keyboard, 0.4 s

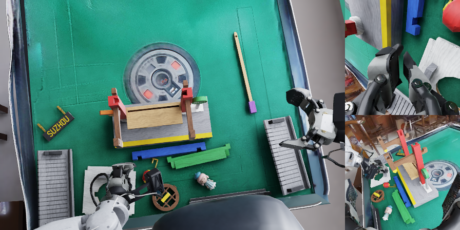R 239 816 140, -97 4 24, 24 26 94, 120. L -133 1080 41, 8 74 67, 17 65 -74, 0. Camera 1147, 0 98 17, 100 0 0

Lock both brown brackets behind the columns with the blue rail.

R> x1 L> a2 f29 w32 i5 q2 j9
